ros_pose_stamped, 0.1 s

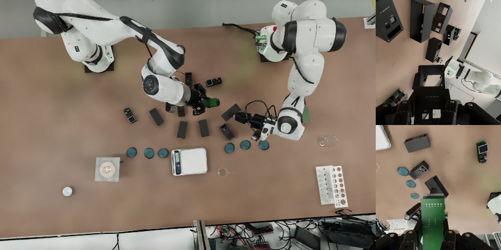R 366 68 382, 6 61 -79, -100 10 0, 35. L 391 213 155, -40 -86 -31, 30 -44 85, 41. Camera 584 -39 1525, -11 1 -99, 7 100 0
right_pose: {position: {x: 0.3665, y: 0.0678, z: 0.3815}, orientation: {x: -0.635, y: 0.701, z: 0.218, w: 0.239}}
right_gripper: {position: 0.0349}
left_pose: {position: {x: 0.3912, y: 0.2130, z: 0.1552}, orientation: {x: 0.809, y: 0.016, z: -0.258, w: 0.528}}
left_gripper: {position: 0.0411}

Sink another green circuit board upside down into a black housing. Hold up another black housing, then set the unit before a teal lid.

right_pose: {position: {x: 0.3667, y: 0.0678, z: 0.3816}, orientation: {x: -0.635, y: 0.701, z: 0.218, w: 0.240}}
right_gripper: {position: 0.0000}
left_pose: {position: {x: 0.3935, y: 0.1850, z: 0.1673}, orientation: {x: 0.755, y: 0.104, z: -0.342, w: 0.550}}
left_gripper: {position: 0.0013}
